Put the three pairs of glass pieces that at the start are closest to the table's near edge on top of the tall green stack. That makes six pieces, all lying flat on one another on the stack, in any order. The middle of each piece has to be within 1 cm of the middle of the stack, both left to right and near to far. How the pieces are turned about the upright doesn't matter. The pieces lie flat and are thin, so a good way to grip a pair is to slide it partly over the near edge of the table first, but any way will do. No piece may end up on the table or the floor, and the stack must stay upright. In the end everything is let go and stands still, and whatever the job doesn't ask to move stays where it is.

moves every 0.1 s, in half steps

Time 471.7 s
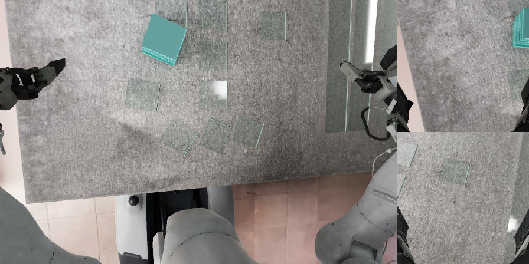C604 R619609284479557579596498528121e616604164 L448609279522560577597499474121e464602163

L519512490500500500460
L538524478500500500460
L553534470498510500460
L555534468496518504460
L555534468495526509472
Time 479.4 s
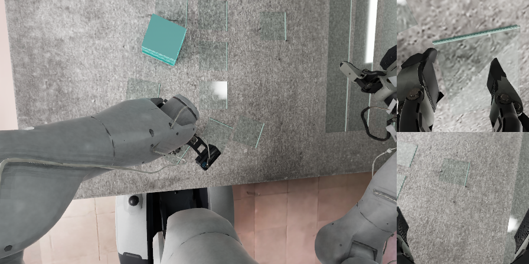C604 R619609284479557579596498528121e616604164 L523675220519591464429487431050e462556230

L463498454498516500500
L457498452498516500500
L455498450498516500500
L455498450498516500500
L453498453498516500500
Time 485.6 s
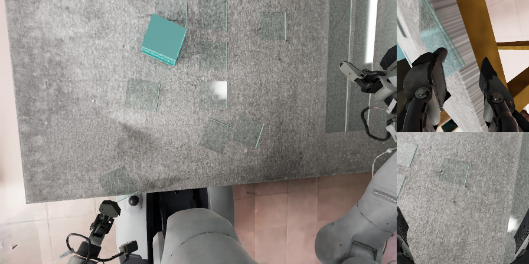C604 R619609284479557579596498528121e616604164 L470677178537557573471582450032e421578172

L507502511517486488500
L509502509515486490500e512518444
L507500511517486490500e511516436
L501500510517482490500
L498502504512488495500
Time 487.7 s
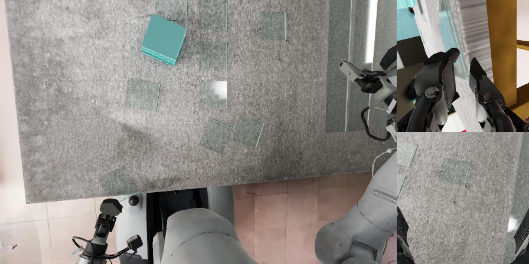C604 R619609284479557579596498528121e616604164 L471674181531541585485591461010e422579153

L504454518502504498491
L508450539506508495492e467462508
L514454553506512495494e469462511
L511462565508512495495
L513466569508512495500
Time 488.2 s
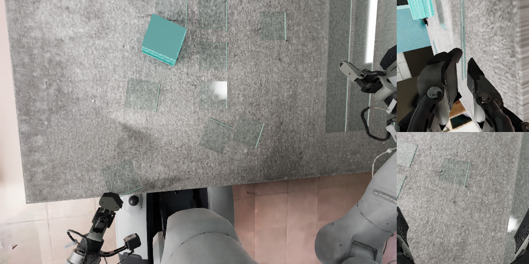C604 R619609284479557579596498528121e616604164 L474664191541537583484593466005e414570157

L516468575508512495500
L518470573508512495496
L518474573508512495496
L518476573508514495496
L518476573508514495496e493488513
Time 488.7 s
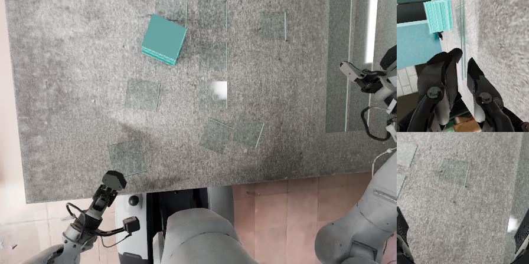C604 R619609284479557579596498528121e616604164 L479658208553531579484595473005e411566164

L516476575508512495496e495490511
L514478575508510495496
L518480575508512495496
L516480577510514495496
L516480577510514495496
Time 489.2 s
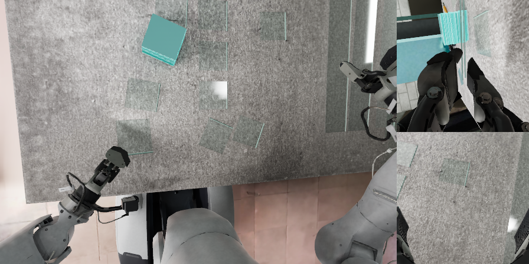C604 R619609284479557579596498528121e616604164 L483654225563525574485597480005e411565169

L518480579509512493496
L520480578507512493496e510514515
L522482576508512495496e511516513
L518482577510512495496
L520484574508512495496
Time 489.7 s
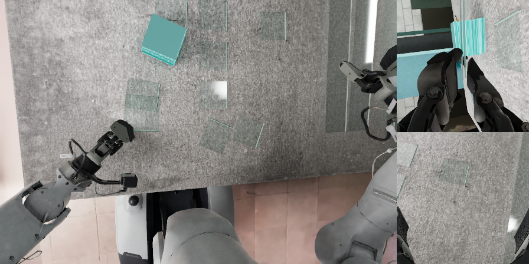C604 R619609284479557579596498528121e616604164 L487651241571519567487598486005e413568173

L518482579510512495496
L520484578510514495496
L520484578507512493496e529532527
L520484578508510495496e531532523
L518486577506506495496
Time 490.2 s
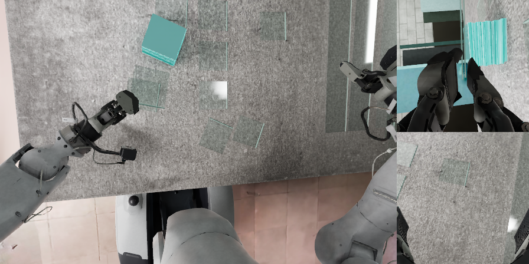C604 R619609284479557579596498528121e616604164 L492648260580513559490599492005e420574182

L518490577
L519488581
L520490578
L520490574e541526528
L515492549e528520513
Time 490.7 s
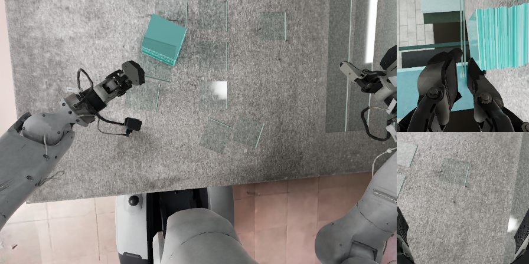C604 R619609284479557579596498528121e616604164 L495646278580512558490599493005e428579190

L512494541
L512502537
L512494541
L510496535
L511502529
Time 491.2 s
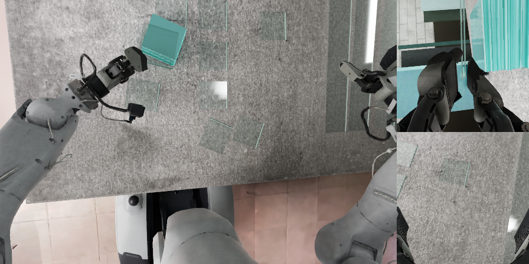C604 R619609284479557579596498528121e616604164 L497647285580512559490599493005e434582194

L511500525
L508498517
L505500514
L505504512
L507504513e527514505
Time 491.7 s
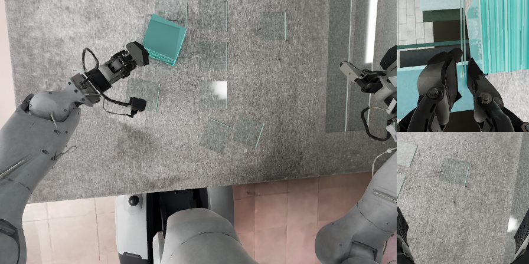C604 R619609284479557579596498528121e616604164 L498649288580512559490599493005e437583197

L505500510e520512500
L505504506
L504510502
L506506501
L504498504
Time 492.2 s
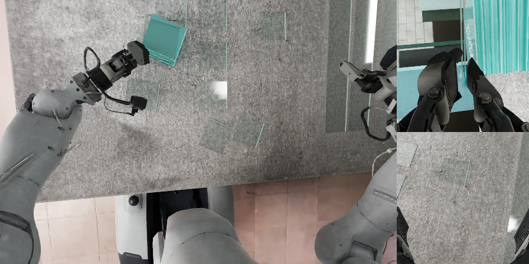C604 R619609284479557579596498528121e616604164 L498651289580512559490599493005e441585197

L504496504
L504496504
L504496502
L502496502
L502496502
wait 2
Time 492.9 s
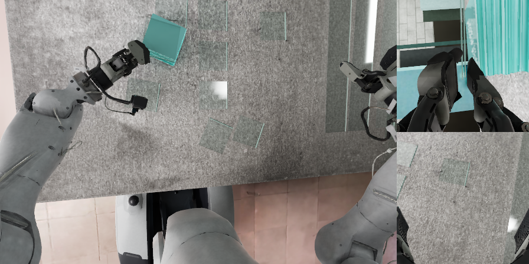C604 R619609284479557579596498528121e616604164 L499650290580511559491599494005e441585198

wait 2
L500500500
L498502502
L500504502491500513514
L500506502481500526509
L502500498479502530511
L504500498479502530500
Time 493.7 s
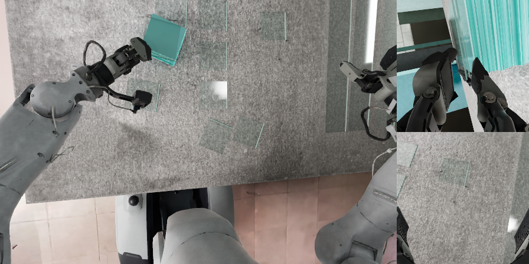C604 R619609284479557579596498528121e616604164 L499652291576532557475595480016e433579197

L506498499481504530507
L504492502483502528505
L502492504483502526507
L504492502483502526505
L503494506483500526507
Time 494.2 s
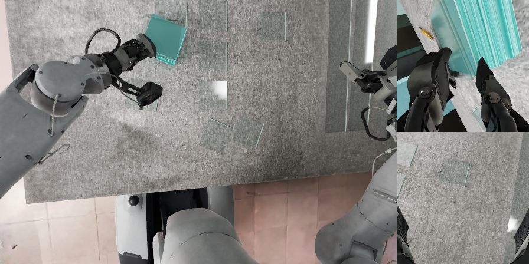C604 R619609284479557579596498528121e616604164 L500652291566557549454582466025e428573200

L505494506483502526505
L505496506483502526508
L511494507484502524506
L513496507484502524510
L513498507483500526507
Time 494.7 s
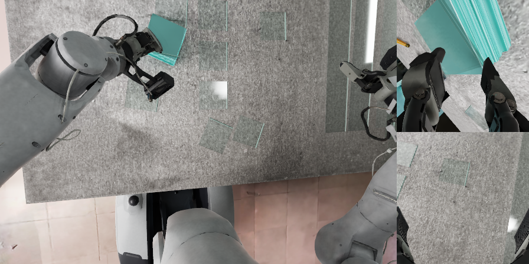C604 R619609284479557579596498528121e616604164 L502651292550579536436561453038e431568208

L509498507484500524509
L507498507486502522506
L489500495488502517506
L480498486493500511500
L457494470
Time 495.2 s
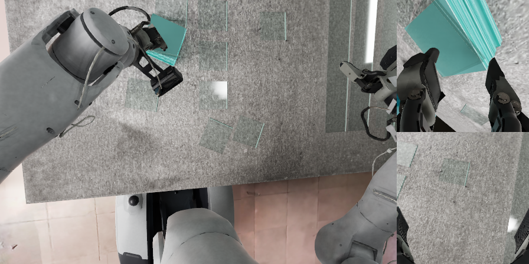C604 R619609284479557579596498528121e616604164 L502650292538588528429547449047e435565214

L441488460502500500500
L435488457502500498500
L452494469500498498500
L454464467502498496500
L445434457505500493500
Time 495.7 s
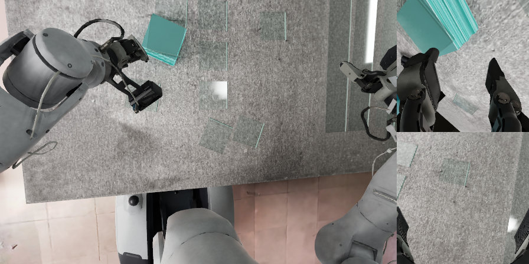C604 R619609284479557579596498528121e616604164 L491645283541587529430550449047e423561205

L453454473
L481488488
L499504492
L497504494
L497504494
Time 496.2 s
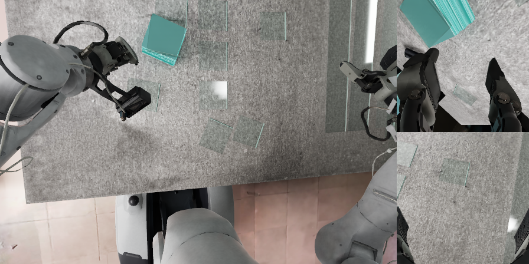C604 R619609284479557579596498528121e616604164 L485638280542585531431552451047e417557199

L496504496
L498502498
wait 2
R486516485500500500460 L492492483500498500500
R475532472500500500460 L484482465500496498500
R462548460496492498460 L476484448502494498500
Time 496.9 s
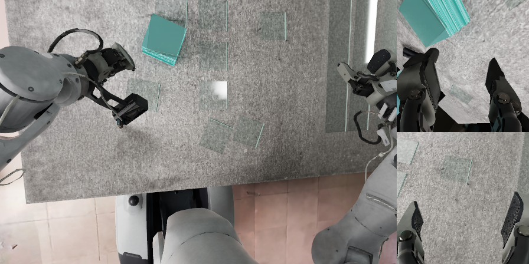C604 R616612281478557579596497528085e614604159 L483636276542585532432553449047e414555195

R459552456492484497460 L474492440502492498500
R461552454487478493470 L473500434502492498500
R461550454485474492484 L473500434502492498500
R461550456485470492500 L473502434502494498500
R461552456485470492500 L473504434502494498500
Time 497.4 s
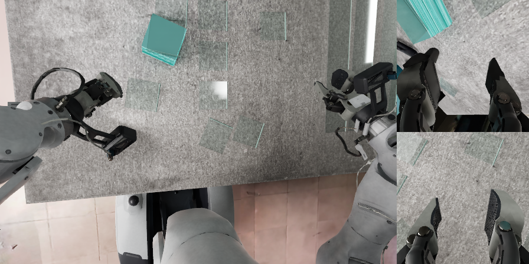C604 R606624270466566567587496548051e617602153 L476636260542583537437555446047e406548181

R465554455483470490500 L471506435502492498500
R463554456483470490500 L473506430500492498500
R465552457485470492500 L473506430500492498500
R465554455485470492500e550478497 L473506432502492498500
R467556455485472490500e557474502 L473508434500494500500
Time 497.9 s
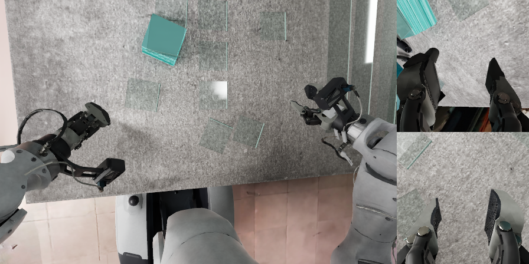C604 R598636261457575550573497568051e623599151 L470637246541581541442558443047e403538171

R467556455483470490500 L473510436500496500500
R465554455483468490500 L484506463
R468552459485470490500 L492504483
R466554461485470492500e547476527
R468556461485470492500e552474535
